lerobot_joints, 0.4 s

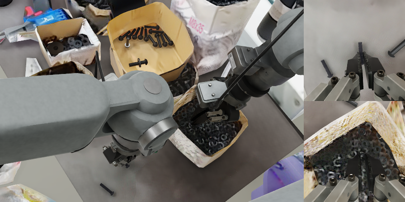R joints -123 -51 48 123 75 -10 -4, 310 -99 48, 7 40 -92, 99 -16 1, 10. L joints 158 58 -96 -120 -163 -14 -69, 285 64 23, 0 1 -100, 21 -98 -1, 5. Camera 68 187 860, 35 -24 -90, -38 -92 10
{"right_j1.pos": -122.9, "right_j2.pos": -51.3, "right_j3.pos": 48.5, "right_j4.pos": 123.0, "right_j5.pos": 75.4, "right_j6.pos": -9.5, "right_j7.pos": -3.7, "right_grip.pos": 10, "left_j1.pos": 158.4, "left_j2.pos": 58.4, "left_j3.pos": -95.6, "left_j4.pos": -119.8, "left_j5.pos": -162.8, "left_j6.pos": -14.2, "left_j7.pos": -69.0, "left_grip.pos": 5}

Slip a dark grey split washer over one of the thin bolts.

{"right_j1.pos": -122.7, "right_j2.pos": -50.2, "right_j3.pos": 49.1, "right_j4.pos": 123.4, "right_j5.pos": 74.8, "right_j6.pos": -10.4, "right_j7.pos": -4.2, "right_grip.pos": 0, "left_j1.pos": 157.9, "left_j2.pos": 58.0, "left_j3.pos": -96.0, "left_j4.pos": -120.4, "left_j5.pos": -162.9, "left_j6.pos": -14.1, "left_j7.pos": -69.0, "left_grip.pos": 0}
